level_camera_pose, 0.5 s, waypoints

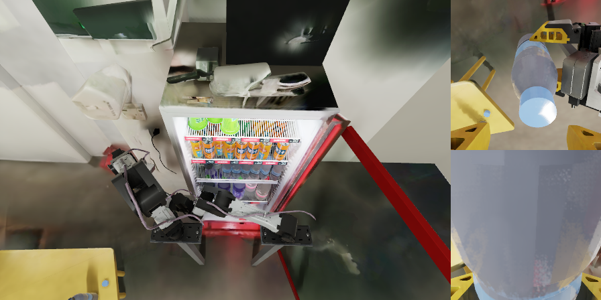R -354 1084 376, -96 22 19, 19 0 98, 54. L -365 909 384, 0 100 0, 97 1 -23, 49. Camera 1419, 0 84 55, 100 0 0
R412771344404522519519500598054 L409727346500600500597501477049

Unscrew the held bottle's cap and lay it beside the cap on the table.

R412771344404521518519499598013 L411735344501600499597499477050
